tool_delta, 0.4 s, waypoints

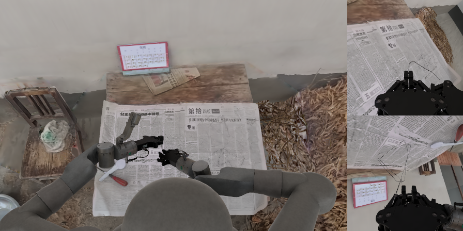R -55 1129 377, -57 65 51, -77 -20 -61, 13. L -65 1119 440, 75 48 45, 66 -54 -52, 1. Camera 1293, -1 90 44, 100 1 0

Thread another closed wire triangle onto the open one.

R501501500499500500502 L500500500500500500499
